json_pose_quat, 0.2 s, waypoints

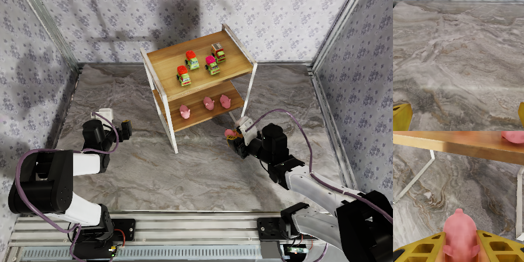R 292 -129 123, 67 61 -42, 68 -73 1, 22. L 380 321 69, 89 3 -45, 4 -100 2, 93. Camera -112 -4 852, 50 0 -86, -1 -100 -1
{"right": {"position": [0.292, -0.129, 0.123], "rotation": [0.193, -0.782, -0.310, -0.505], "gripper": 0.022}, "left": {"position": [0.380, 0.321, 0.069], "rotation": [0.002, -0.852, -0.021, -0.523], "gripper": 0.093}}

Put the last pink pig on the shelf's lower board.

{"right": {"position": [0.290, -0.102, 0.165], "rotation": [0.138, -0.817, -0.211, -0.519], "gripper": 0.017}}
